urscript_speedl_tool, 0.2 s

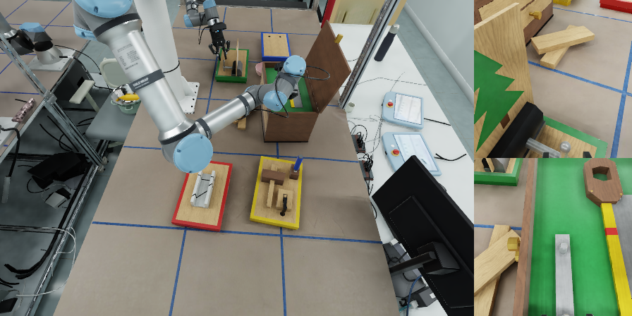R 209 787 887, 0 90 44, 100 0 1, 40. L -77 881 1368, 25 71 -66, -93 0 -36, 36. Camera 1006, 1 82 57, 100 -1 0

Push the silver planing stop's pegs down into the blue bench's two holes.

speedl(in_tool([0.001, 0.000, 0.019, 0.00, 0.00, 0.00]), a=5) # right
rq_move(139) # right
speedl(in_tool([0.000, 0.000, 0.000, 0.00, 0.00, 0.00]), a=5) # left
rq_move(149) # left
